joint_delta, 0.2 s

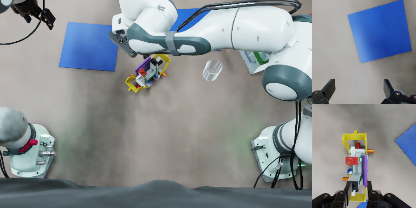R joints 59 29 1 -90 1 114 -78, 329 52 201, -7 -6 -100, 70 71 -9, 31. L joints -6 -26 -8 -144 -3 118 7, 398 435 293, 0 0 -100, -32 -95 0, 88. Camera -172 1 1146, 29 0 -96, 1 -100 1

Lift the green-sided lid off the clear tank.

R500509501506501495501501 L500500500500500500500501
